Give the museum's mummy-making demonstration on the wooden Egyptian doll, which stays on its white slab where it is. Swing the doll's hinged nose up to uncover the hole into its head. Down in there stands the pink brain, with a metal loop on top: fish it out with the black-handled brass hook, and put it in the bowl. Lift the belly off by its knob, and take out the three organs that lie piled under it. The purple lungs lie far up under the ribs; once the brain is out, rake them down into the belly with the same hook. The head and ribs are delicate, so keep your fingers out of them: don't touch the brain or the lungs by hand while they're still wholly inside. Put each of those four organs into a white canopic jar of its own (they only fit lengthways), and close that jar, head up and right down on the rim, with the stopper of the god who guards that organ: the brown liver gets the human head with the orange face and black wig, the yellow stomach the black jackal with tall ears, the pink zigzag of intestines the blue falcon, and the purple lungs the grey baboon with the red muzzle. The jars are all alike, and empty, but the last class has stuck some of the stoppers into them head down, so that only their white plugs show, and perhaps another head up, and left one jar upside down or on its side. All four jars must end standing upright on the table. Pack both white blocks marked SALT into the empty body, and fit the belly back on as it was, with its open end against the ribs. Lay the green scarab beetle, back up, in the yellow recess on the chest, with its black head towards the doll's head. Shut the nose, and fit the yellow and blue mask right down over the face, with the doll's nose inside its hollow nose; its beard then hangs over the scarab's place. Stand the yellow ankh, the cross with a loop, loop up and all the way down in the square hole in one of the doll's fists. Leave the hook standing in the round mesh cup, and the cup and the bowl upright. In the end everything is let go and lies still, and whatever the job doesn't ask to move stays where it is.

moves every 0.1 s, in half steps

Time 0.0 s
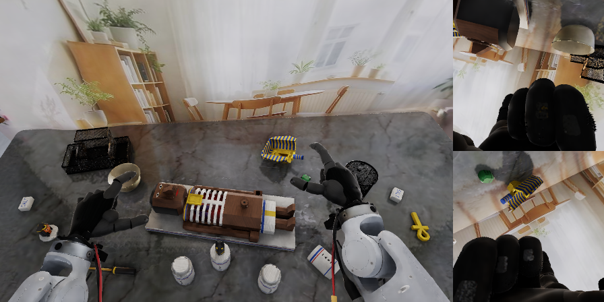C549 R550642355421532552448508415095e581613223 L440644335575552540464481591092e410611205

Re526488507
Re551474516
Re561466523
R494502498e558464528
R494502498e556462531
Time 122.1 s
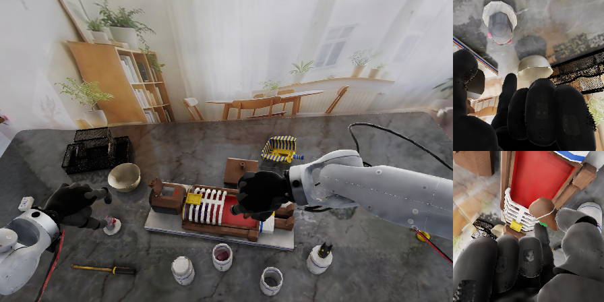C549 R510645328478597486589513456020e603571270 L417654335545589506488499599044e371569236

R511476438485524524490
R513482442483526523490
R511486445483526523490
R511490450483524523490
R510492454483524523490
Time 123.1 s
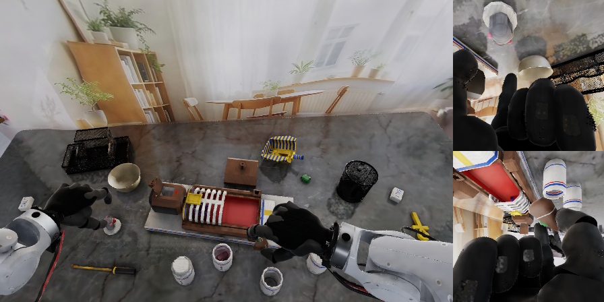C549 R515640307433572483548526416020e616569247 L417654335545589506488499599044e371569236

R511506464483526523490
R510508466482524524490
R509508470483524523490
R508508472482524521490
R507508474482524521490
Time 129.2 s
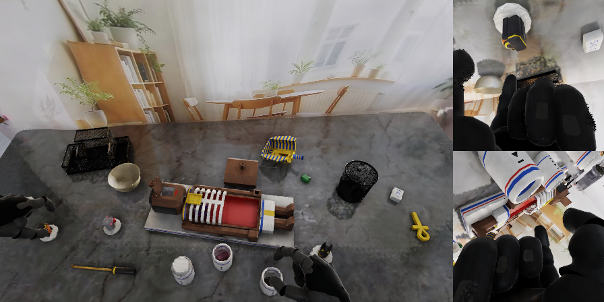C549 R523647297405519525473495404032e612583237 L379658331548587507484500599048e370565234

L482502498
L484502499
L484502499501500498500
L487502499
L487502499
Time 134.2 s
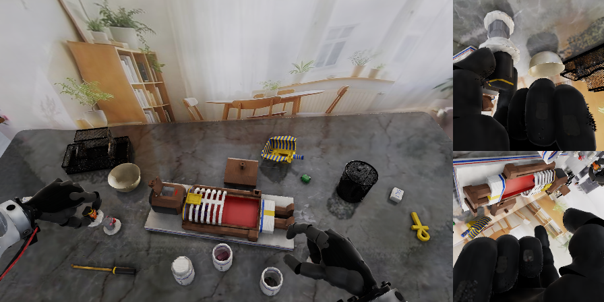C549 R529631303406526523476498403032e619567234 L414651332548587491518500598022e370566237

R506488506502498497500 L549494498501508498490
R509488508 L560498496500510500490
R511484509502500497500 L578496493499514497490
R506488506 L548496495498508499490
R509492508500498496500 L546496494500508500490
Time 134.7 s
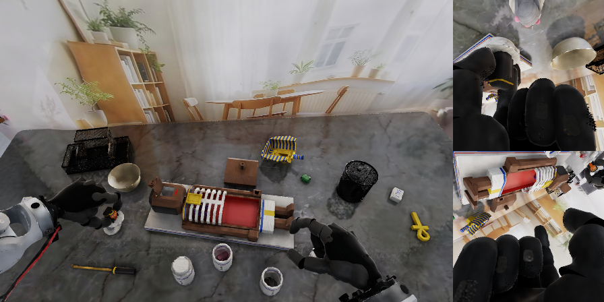C549 R531629304407528522476499403032e620564234 L427651331548587487525501597022e371569239

R512494510502498494500 L560496491500510500490
R515492514503498495500 L579494489501514498490
R509494508 L549494494501510498490
R511496509502498497500 L548496492501508498490
R512498510502498494500 L559498490500510500490
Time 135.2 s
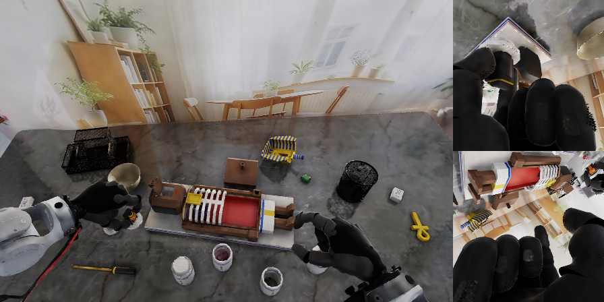C549 R533628307407531521478501402032e620562233 L441650329546587483534500594022e373572241

R516498515502498494500 L579494484498514499490
R511498509 L548494492500508500490
R512498510502500497500 L547494490501508498490
R514500511502498494500 L557498484500510500490
R517500514503498492500 L577496480499514497490
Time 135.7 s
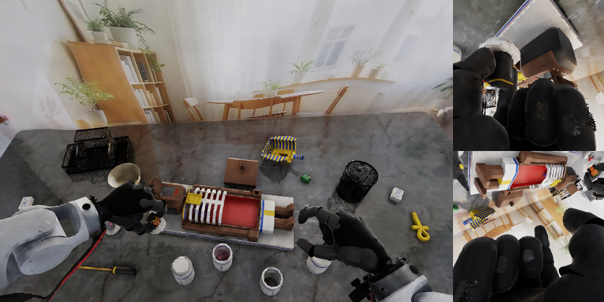C549 R536628309408535520480503402032e621560233 L456649326544587478543501590022e375576244

R511498509 L548496488501508498490
R509498508502498497500 L546496487500508500490
R512500510500498496500 L558496483500510500490
R517500514502498494500 L575492479499514497490
R512498510 L546496487500508500490
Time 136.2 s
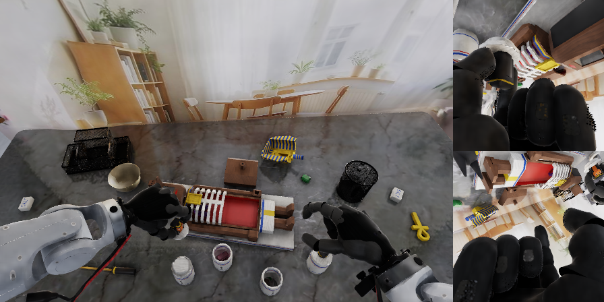C549 R539628312410538519481504402032e621559233 L470648322543587475550501586022e378580248

R512498510502498497500 L545496486500508500490
R514498511502498494500 L558496480500510500490
R517500514503498492500 L574494474501512498490
R511498509 L546496484501508498490
R511500509 L545496481498508499490
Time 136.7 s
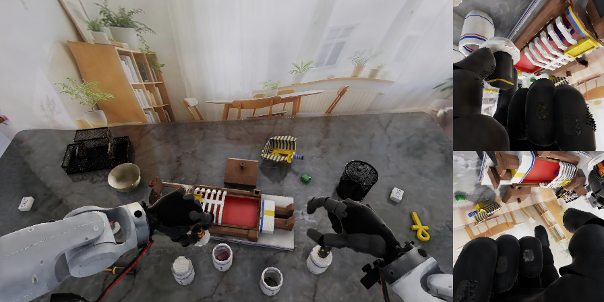C549 R542628314411541518482506402032e621558232 L482648318541587472556500583022e382584251

R512500510500498496500 L556496476500510500490
R517500514502498494500 L572494470501514498490
R512496510 L543496480498508499490
R511498509503498495500 L542496479498508499490
R512500510502498494500 L553498472500510500490
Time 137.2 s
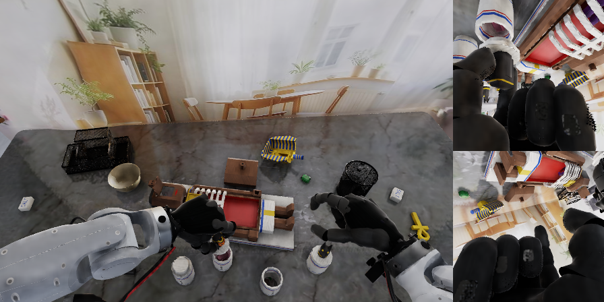C549 R544628317412544517485507401033e621557232 L495647312538587468563501577022e387589255

R517500514502498494500 L569494463501512498490
R512498510 L543496478500506500490
R512498510500498496500 L543496478500508500490
R512498510502498494500 L553496472500510500490
R516498512503498495500 L562496466498510499490
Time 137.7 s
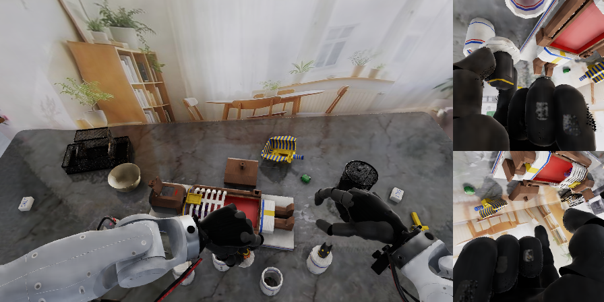C549 R547628319414548516486508401033e621556232 L507646305535587466569501572022e393593259

R511500509 L541498476500508500490
R509500508500500496500 L533498481501506498490
R507498507 L532498483500506500490
R508498505502498497500 L532498483
R508500505 L525498487500504500490
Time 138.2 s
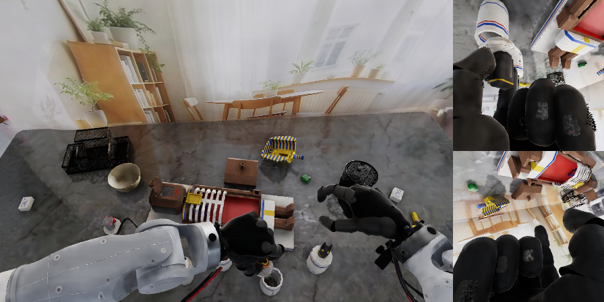C549 R549628321415550516487510401033e621556232 L517646299534587463573500568022e399597262

R507500504 L518500490
R505498503 L515500491500504500490
R503500502 L514500493
R505500503499500497500 L513500494
R503500502 L513500494500502500490
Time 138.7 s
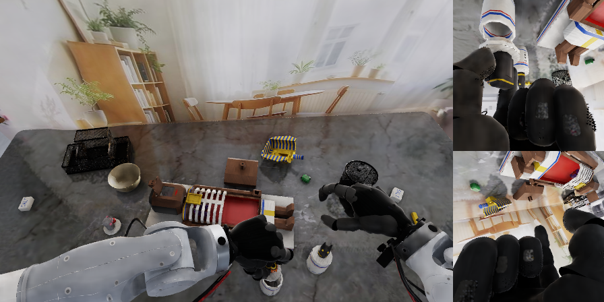C549 R550628322415551515488510401033e621556232 L521645297533587463575500566022e401598263

R505498503 L514500493
L508502495
hold
hold
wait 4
L500506500498500499490
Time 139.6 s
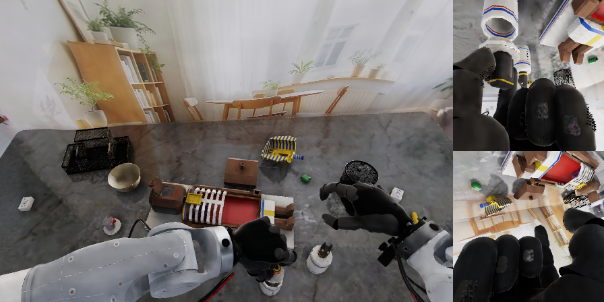C549 R551628322415551515488510401033e621555232 L523646297533587462575500566022e402598263

L501512498497500498490
L501512498
L502512497497500498490
L501512498496500495490
L499512497
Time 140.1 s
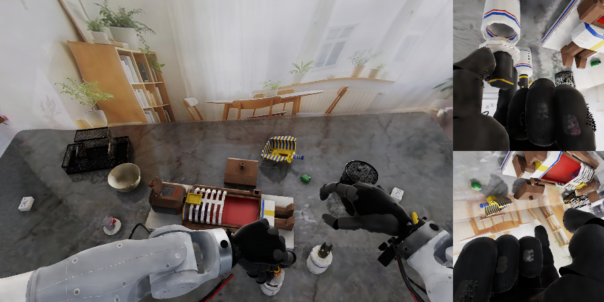C549 R551628322415551515488510401033e621555232 L523649297535585460575500566022e403599262

L498512499
L499514497
L501514498
L501514498
L501512498
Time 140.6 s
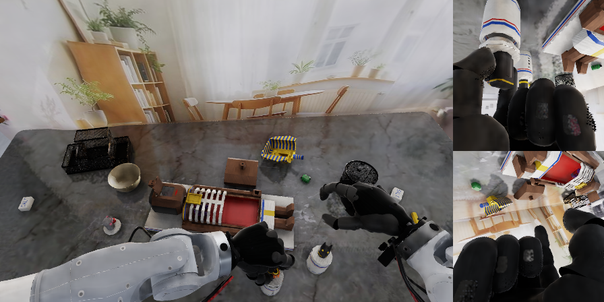C549 R551628322415551515488510401033e621555232 L523652297535585460575500566022e403600262

L499510497
L501510498
L500512500
L500510500
L501504498499502502525
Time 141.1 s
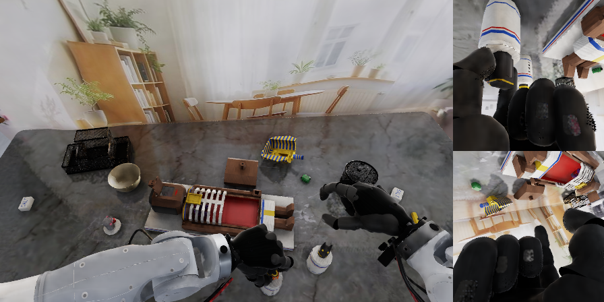C549 R551628322415551515488510401033e621555232 L523654296535585460575500566022e404601262

L501500498500502500525
L500498500500500500517
hold
hold
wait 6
L500472500
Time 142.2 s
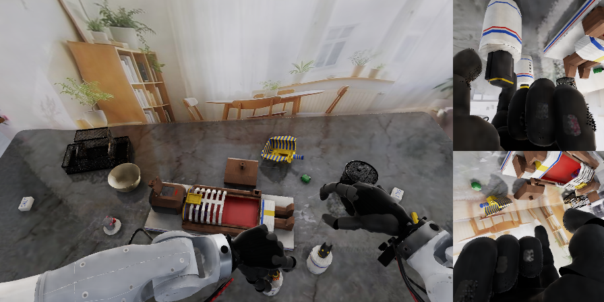C549 R551628322415551515488510401033e621555232 L523654296534585459575501566040e404600262

L500442500
L501424506
L500424504
L470456507508498505505
L441486510516498512505
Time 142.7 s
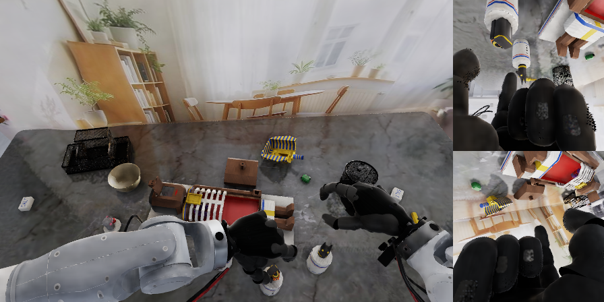C549 R551628322415551515488510401033e621555232 L519640297532587463575501567043e398595263

L435502508515498514500
L437504505514498511500
L432508506513498513500
L432510506513498513500
L434508507515498514507
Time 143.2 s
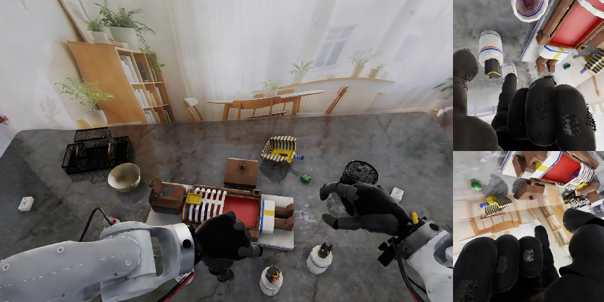C549 R551628322415551515488510401033e621555232 L501642300522595476573501568046e387587257

L432508506515496514507
L435508506515496514500
L433510505515498514500
L434510503513498513500
L438510503511498512500
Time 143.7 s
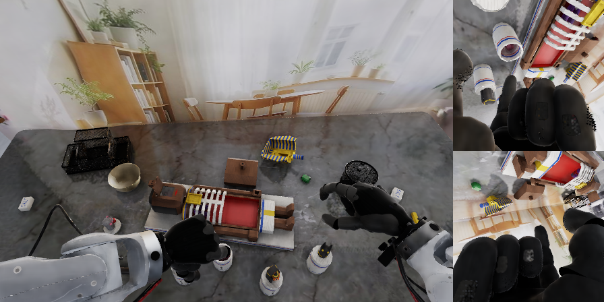C549 R551628322415551515488510401033e621555232 L485644302511599488571500570050e379580251

L462506500507500507500
L469506499506498506500
L468506501507498507500
L468506501506500506500
L477504499504500505500
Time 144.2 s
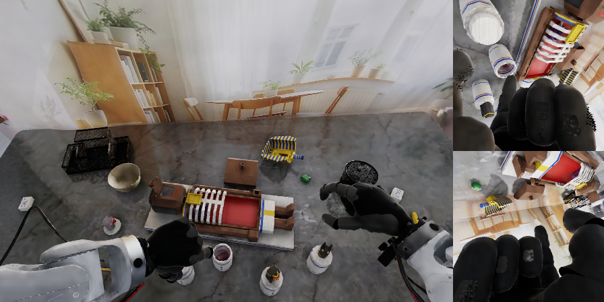C549 R551628322415551515488510401033e621555232 L475645303504600496570500571050e375575247

L481504500504500505500
L484504499
L486504500502498504500
L486504500
L487504499503500502500
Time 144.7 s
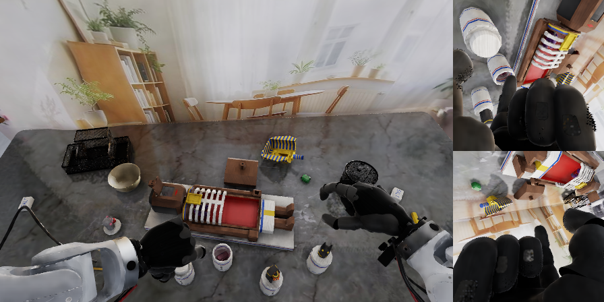C549 R551628322415551515488510401033e621555232 L471645303501600499570500572050e374573245

L487504499
L495504497
hold
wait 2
L501518498
L501530498
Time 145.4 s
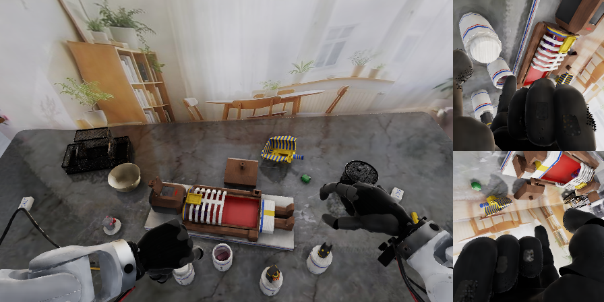C549 R551628322415551515488510401033e621555232 L470647303500600500570500572050e374573245

L497526498
L498522499
L500522500
L499522497
L498518499
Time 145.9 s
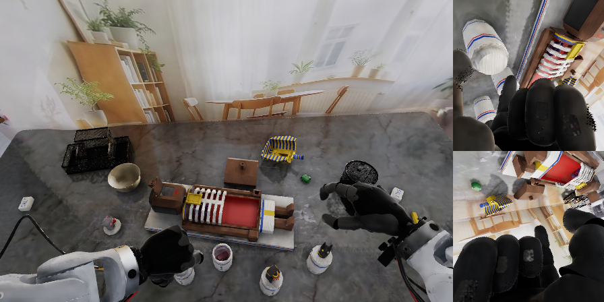C549 R551628322415551515488510401033e621555232 L470653303500600500570500572050e375575245

L500516500
L500514500
L500514500
L500514500
L501510498499500502460
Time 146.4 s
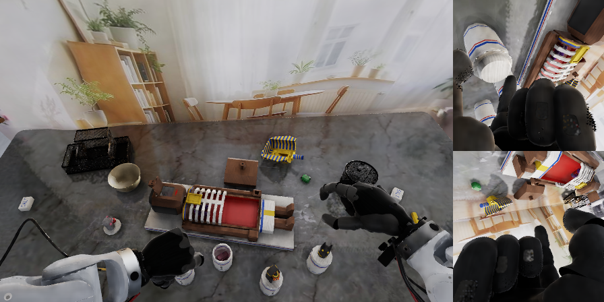C549 R551628322415551515488510401033e621555232 L470656303500600500570500572044e376577246

L501504498499500502460
L498502499500500500465
L498502499500500500465
L497502501500500500466
L497502501
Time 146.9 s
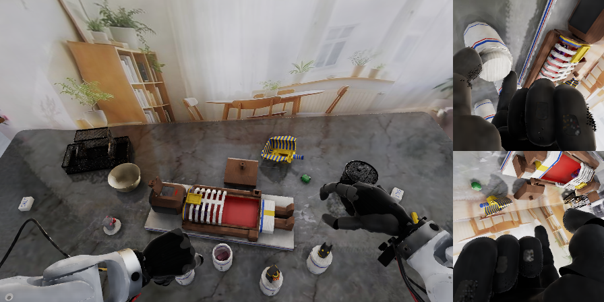C549 R551628322415551515488510401033e621556232 L470656303501600500570500572038e376577246

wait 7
R489494502502498504500 L497494501
R481488504504498509500 L497484501
R475484505504498512500 L500462500
R477484507502498511500 L505442503503500499467
R477484507502498511505 L508432505503500499467
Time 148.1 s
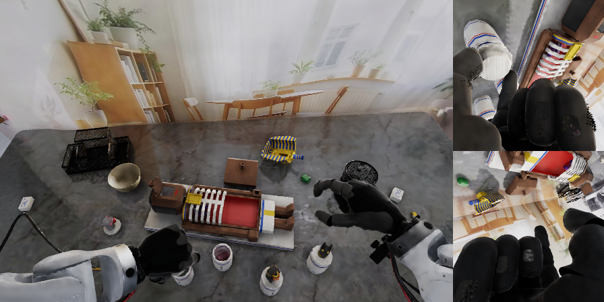C549 R546625323411544515489511401034e621558234 L469649303499600499569502572036e374573245

R477484507504498512505 L507432504501502498467
R477484507504496512505 L507432504
R477484507501496513500 L506432506
R476484508502498511500 L513446513502500482490
R476484508504498512500 L519462522498500466490
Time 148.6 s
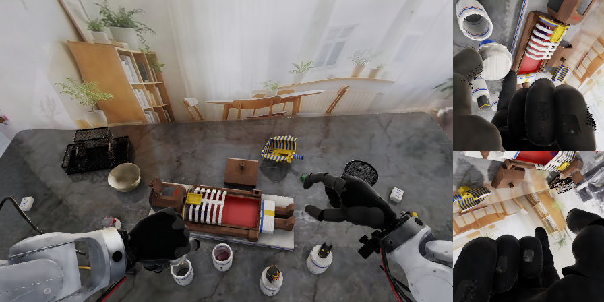C549 R541621325407534513490512401038e620561236 L471635304508600497570496572036e372568243

R477484507503498514500 L516476527496498462490
R477484507502498511500 L514478526493498462490
R477484507502498511505 L514476526493498462490
R477482507504498512505 L516476527495498463490
R477484507504498512500 L519478526494498461490
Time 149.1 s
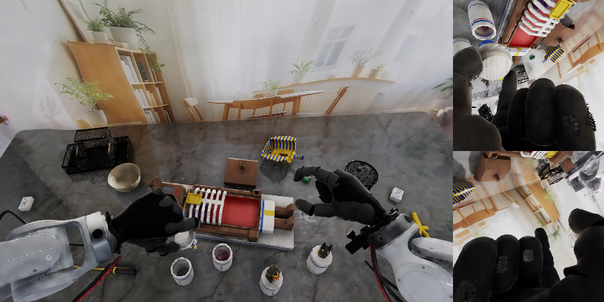C549 R535617326404524512491513401042e619565238 L475629310542590492564477574036e372568243

R477484507503498514500 L518478524494498461490
R477484507501498513500 L517478525493498462490
R477486507502498511500 L520478525493498462490
R475484505504498512506 L520476525494498461490
R475484505504498512506 L519478522494500461490
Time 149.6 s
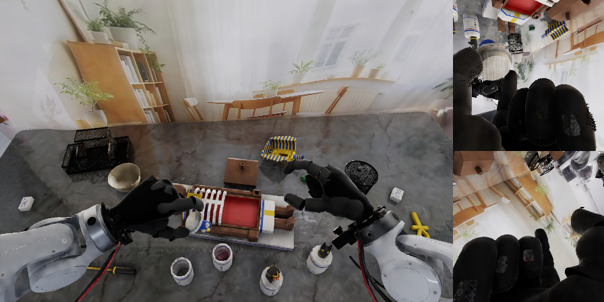C549 R530614327402514511491515401045e618568241 L479624315569571487553463576036e375574245

R477484507501498513500 L518478524494500461490
R477484507501498513500 L519478526493498462490
R477484507504498512500 L520478525493498462490
R476484508504498512500 L521476523494498461490
R477484507502498511500 L521478523494498461490
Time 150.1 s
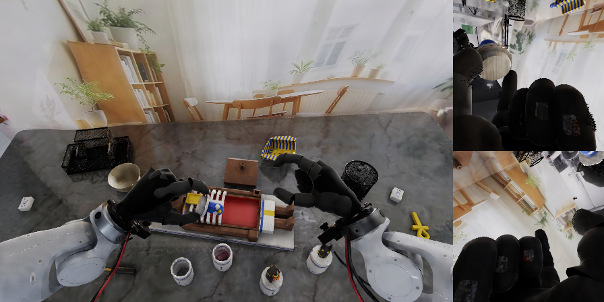C549 R524610329400503509491516402047e615573244 L484618322591539484535451580036e382585250

R477484507502498511500 L521478523494498461490
R477484507503498514500 L520476525494498461490
R477484507503498514500 L520476525493498460490
R477484507502498511500 L520476525493498460490
R477484507502498511500 L521478523494498461490
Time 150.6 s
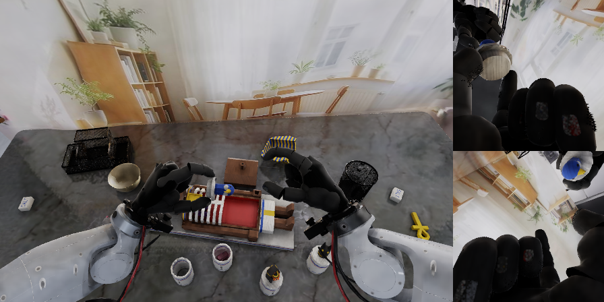C549 R518606330401492507491517402047e612578247 L489613327599503484515447584036e392595255

R477484507504498512500 L519478522494498465490
R481488504502498511500 L517480518495498471490
R485490505502498508500 L512482515497500475490
R492494505 L508490510498500485490
R493494503 L506490509498498489490
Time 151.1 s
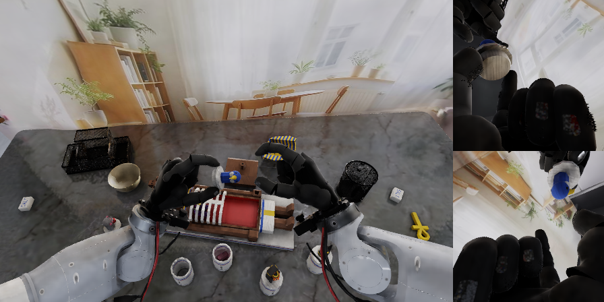C549 R514604331401486506492518402047e610581249 L492610331597482485504449586036e401602257

R492492502501500506500 L506486509498498485490
R489490502501498506500 L509486508499500483490
R489492502501498506500 L510488511498500485490e532524494
R491492504 L507486512496498483490e533524490
R493496503 L503490507499498487490
